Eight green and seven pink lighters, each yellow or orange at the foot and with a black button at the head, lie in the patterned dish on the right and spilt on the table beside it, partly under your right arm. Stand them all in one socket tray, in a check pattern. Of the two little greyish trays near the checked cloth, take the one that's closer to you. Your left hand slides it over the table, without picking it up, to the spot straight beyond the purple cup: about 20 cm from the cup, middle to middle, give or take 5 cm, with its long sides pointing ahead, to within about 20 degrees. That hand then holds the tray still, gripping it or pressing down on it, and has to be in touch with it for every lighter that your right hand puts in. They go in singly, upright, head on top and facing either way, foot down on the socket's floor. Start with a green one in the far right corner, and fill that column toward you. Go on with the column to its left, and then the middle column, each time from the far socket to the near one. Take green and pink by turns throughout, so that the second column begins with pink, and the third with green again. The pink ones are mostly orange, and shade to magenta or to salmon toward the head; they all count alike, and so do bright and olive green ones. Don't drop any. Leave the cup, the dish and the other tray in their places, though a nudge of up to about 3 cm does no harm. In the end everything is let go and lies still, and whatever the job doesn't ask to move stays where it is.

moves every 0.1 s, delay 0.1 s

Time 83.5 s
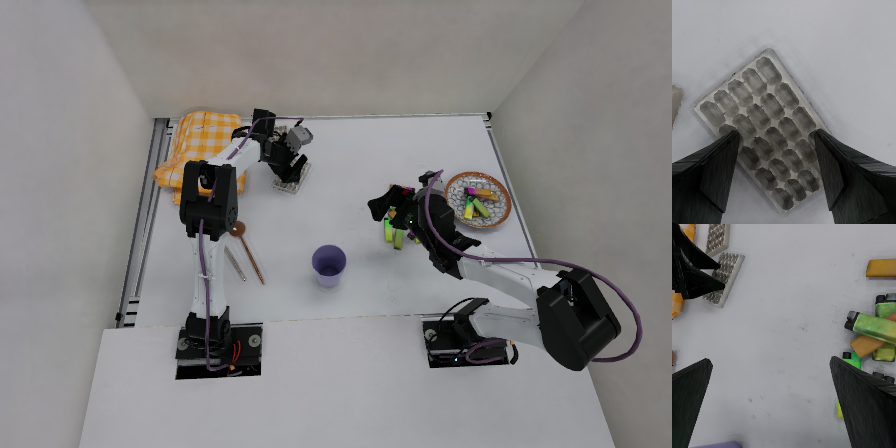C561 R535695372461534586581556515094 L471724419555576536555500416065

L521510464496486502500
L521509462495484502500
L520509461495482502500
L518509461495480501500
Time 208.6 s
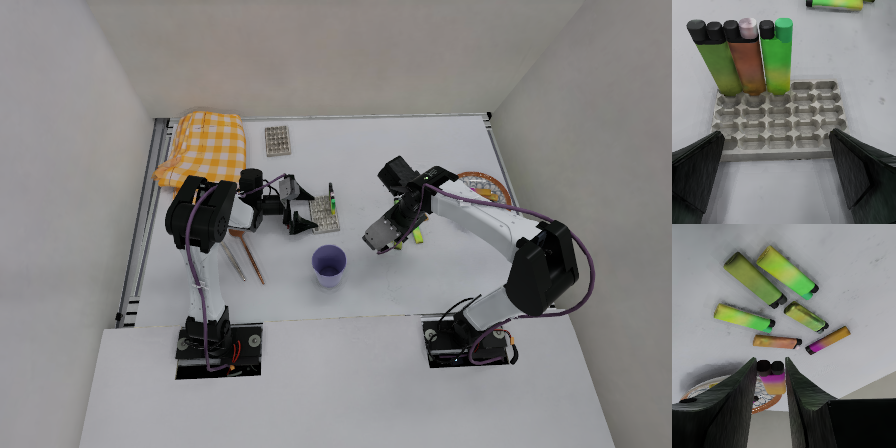C561 R547700362491599513435484575021 L489722382598516513513501401090

R468484503492514527490 L499509498498499502500
R466484505492514528490 L499509498498499502500
R464485507491513528490 L499510498497499503500
R461485509491513529490 L499510498497499503500
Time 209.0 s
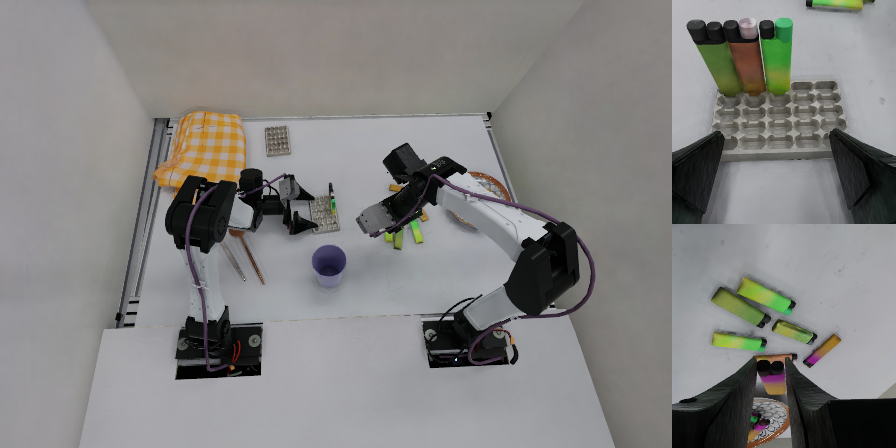C561 R540695362472596509450478584021 L489722382598516513513501401090

R458487512491512529490 L499510498497499503500
R456489513490511530490 L499509498498499502500
R454491515489509530490 L499509498498499502500
R453490516488508531490 L499509498498499502500
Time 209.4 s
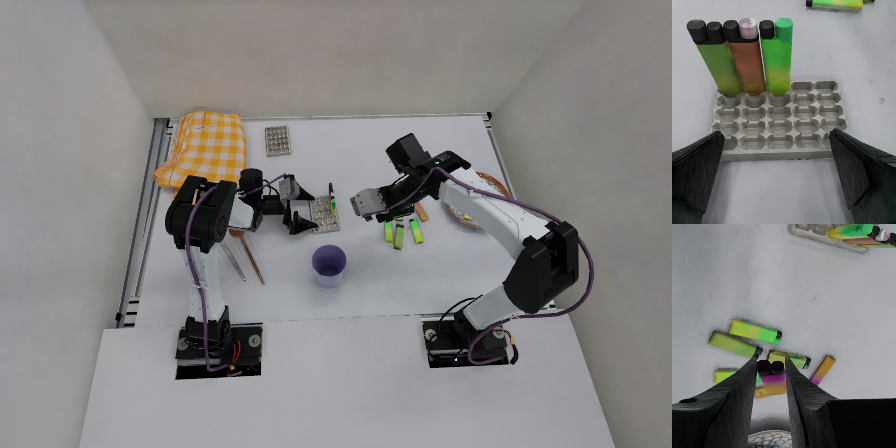C561 R532691363452588506467476591021 L489722382598516513513501401090

R451489517488507531490 L499510498497499503500
R450487518488506531490 L499510498497499503500
R449486518487504531490 L499510498497499503500
R449485519487503532490 L499509498498499502500
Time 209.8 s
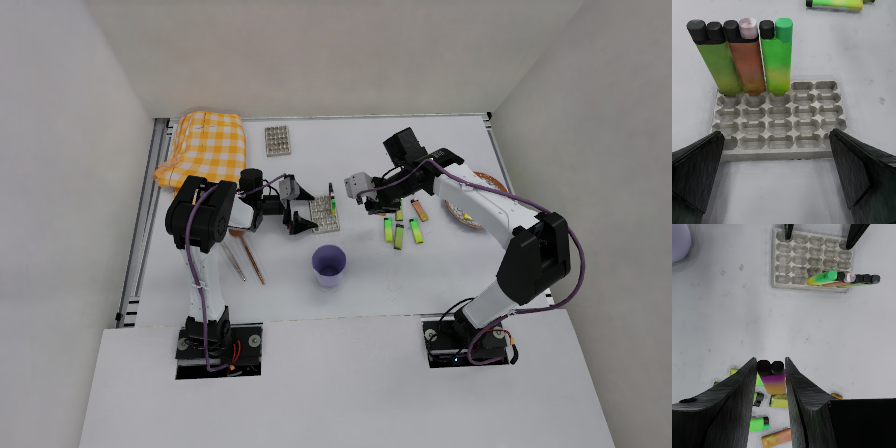C561 R521690365434575501480482596021 L489722382598516513513501401090

R448485519487501532490 L499509498498499502500
R449485518487499532490 L499509498498499502500
R448484518486497531490 L499510498497499503500
R448484518486495531490 L499510498497499503500
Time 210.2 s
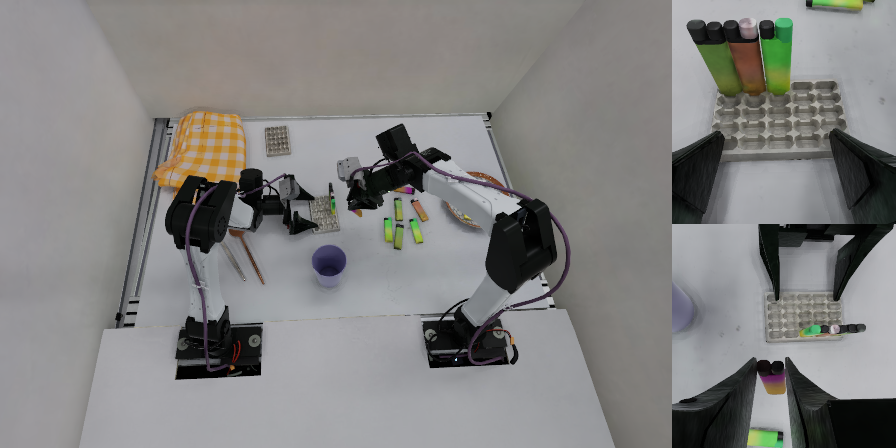C561 R509690369419558494487493599021 L489722382598516513513501401090

R459494518491495525490 L499510498497499503500
R470504514496495519490 L499509498498499502500
R481507510499495513490 L499509498498499502500
R489511506501496509490 L499509498498499502500
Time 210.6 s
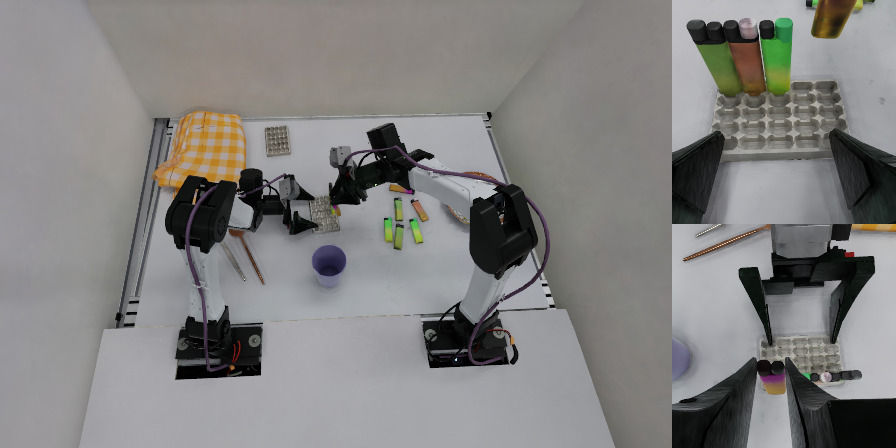C561 R499691374410543489488501599021 L489722382598516513513501401090

R494516503500496507490 L499510498497499503500
R497519502500496506490 L499510498497499503500
R499520501499496505490 L499510498497499503500
R500517501499497505490 L499509498498499502500
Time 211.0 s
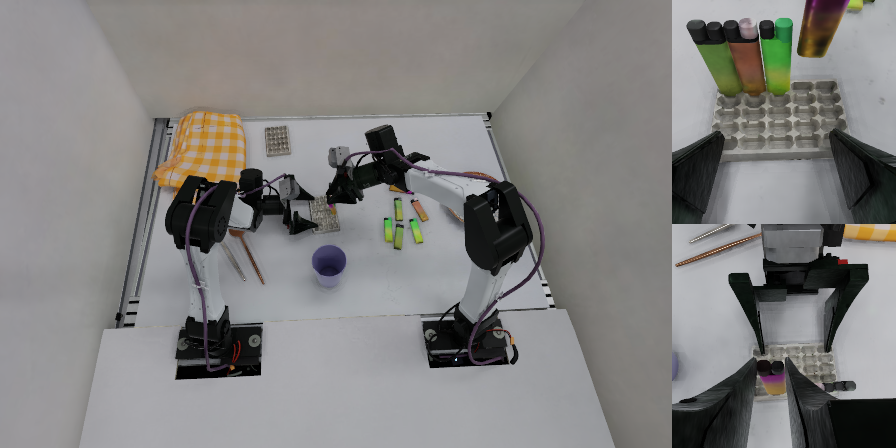C561 R497693375409540489488500599021 L489722382598516513513501401090

R502515501499497505490 L499509498498499502500
R502514501500497505490 L499509498498499502500
R503515502500497504490 L499510498497499503500
R503515501499497504490 L499510498497499503500
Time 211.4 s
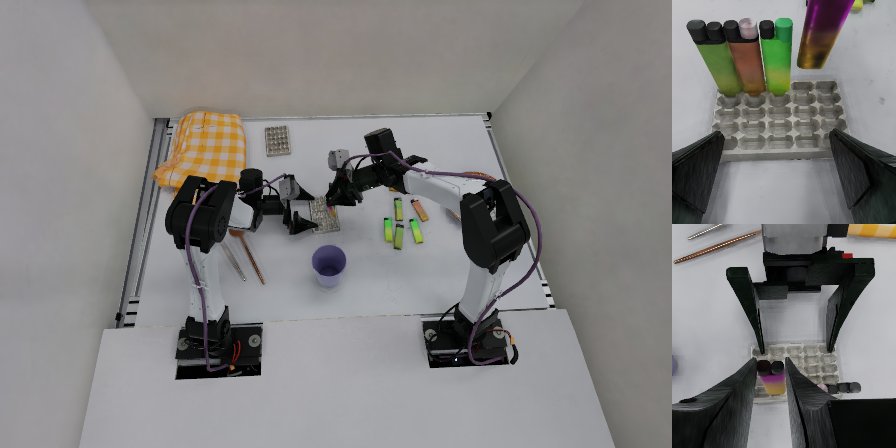C561 R497695375409539488487500599021 L489722382598516513513501401090

R503515501499497504490 L499510498497499503500
R503514501500497504490 L499509498498499502500
R502513500500496504490 L499509498498499502500
R502511500500496504490 L499509498498499502500
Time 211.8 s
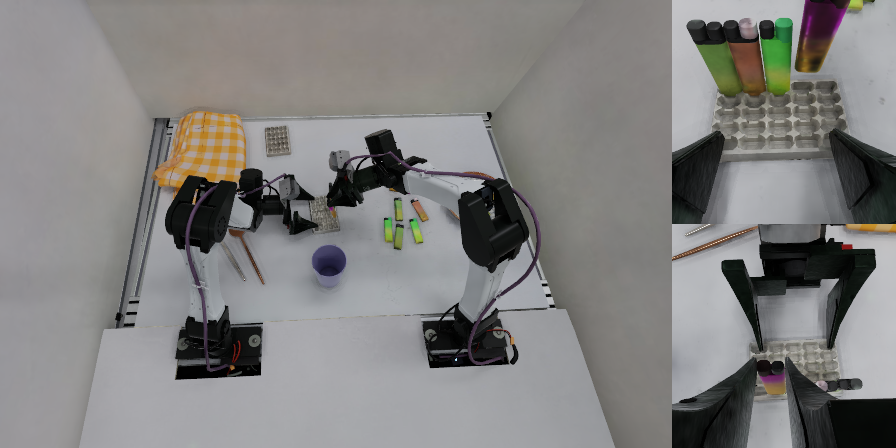C561 R497697376409539488488501599021 L489722382598516513513501401090

R501510499500496504490 L499510498497499503500
R501509499500497504490 L499510498497499503500
R501508499500497504490 L499510498497499503500
R501508499500497504490 L499509498498499502500
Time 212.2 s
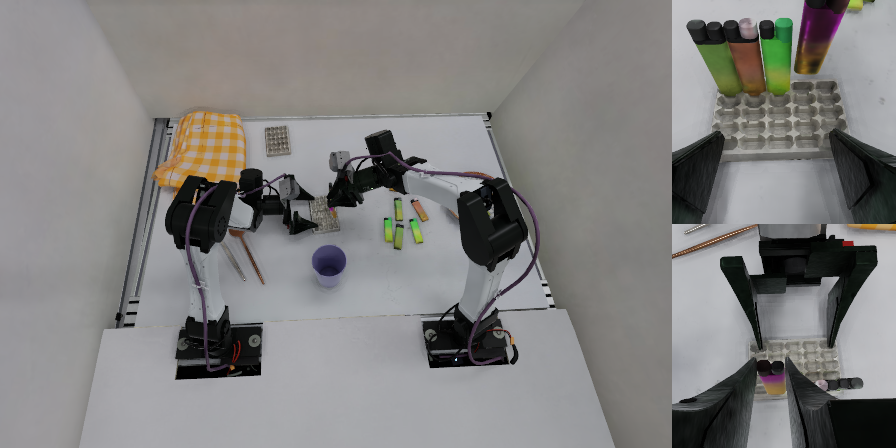C561 R497698376409539488487501599021 L489722382598516513513501401090

R501507500500497504490 L499509498498499502500
R501505500500498503490 L499509498498499502500
L499510498497499503500
R499498499 L499510498497499503500
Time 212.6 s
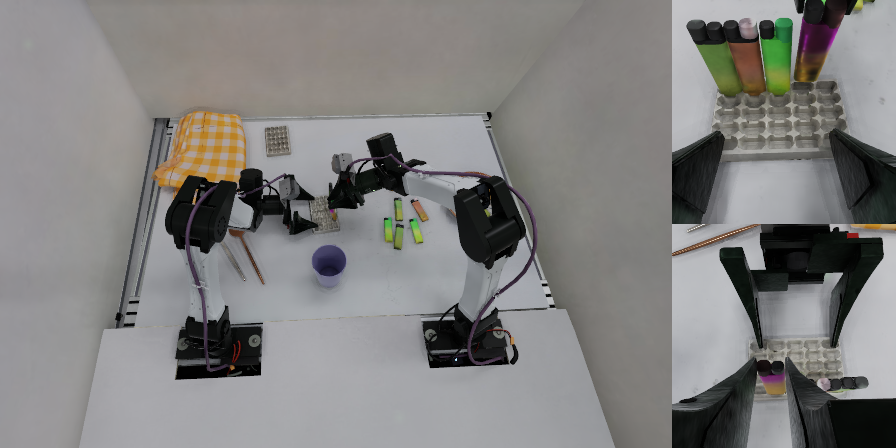C561 R498700376408537486485502599021 L489722382598516513513501401090

R499498500 L499510498497499503500
L499509498498499502500
L499509498498499502500
L499509498498499502500
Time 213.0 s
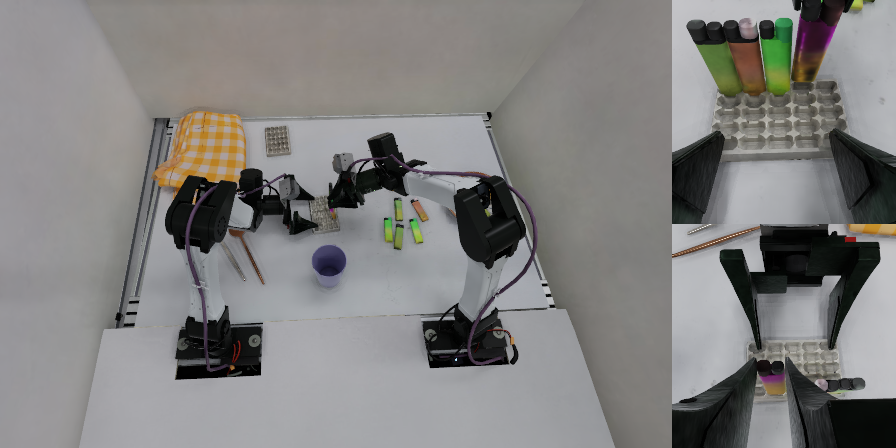C561 R498700376408535486485501599021 L489722382598516513513501401090

R501502498 L499510498497499503500
R502504498500499499490 L499510498497499503500
R502506498 L499510498497499503500
R502506498 L499509498498499502500
R502508498 L499509498498499502500
R502509498 L499509498498499502500
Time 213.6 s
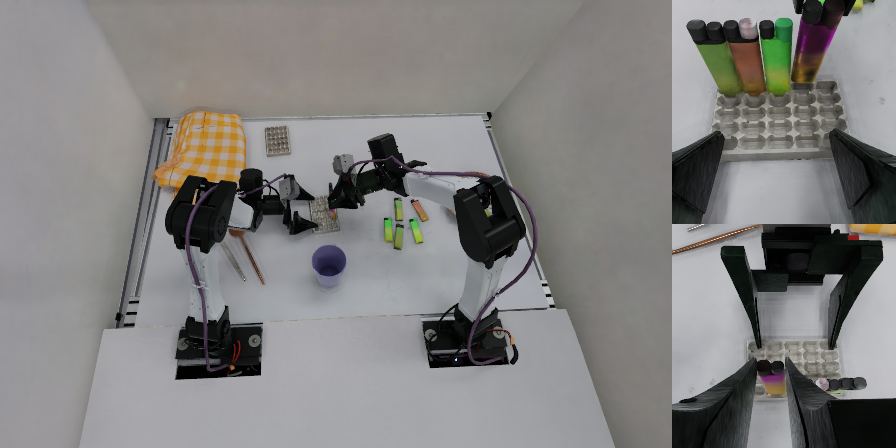C561 R498701376408536485484499599021 L489722382598516513513501401090

R501508499 L499510498497499503500
R501508500 L499510498497499503500
R500508500 L499510498497499503500
R499507501 L499509498498499502500
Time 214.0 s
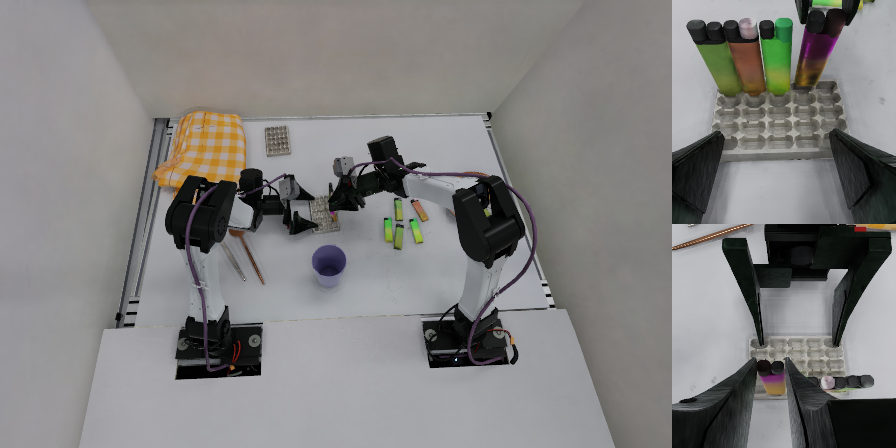C561 R499702375408536485484500599021 L489722382598516513513501401090

R499506501 L499509498498499502500
R498506501 L499509498498499502500
R499505500 L499510498497499503500
R499505500 L499510498497499503500
